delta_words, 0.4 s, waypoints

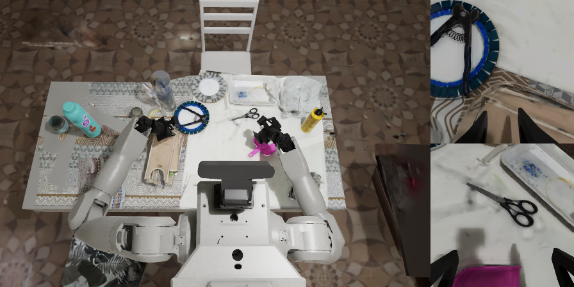R 245 1294 557, -38 65 66, 74 -22 64, 89. L -199 1286 522, 52 84 17, 27 3 -96, 29. Camera 1409, 1 94 34, 100 -1 0

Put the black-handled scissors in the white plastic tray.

R right 8 down 23 away 69 tipnear 7 ccw 22 tipright 9 L down 1 near 1 tipnear 1 open 1
